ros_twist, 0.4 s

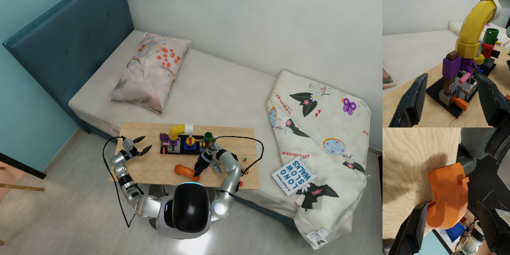R 224 -38 148, -57 52 -64, -76 -2 65, 61. L 328 221 262, 68 -74 0, -74 -68 0, 60. Camera -105 -14 1226, 48 1 -87, 6 -100 2

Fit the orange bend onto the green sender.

right_twist: {linear: {x: -0.023, y: 0.019, z: -0.024}, angular: {x: 0.01, y: 0.00, z: -0.01}}
right_gripper: {position: 0.062}
left_twist: {linear: {x: 0.000, y: 0.000, z: 0.000}, angular: {x: 0.00, y: 0.00, z: 0.00}}
left_gripper: {position: 0.061}
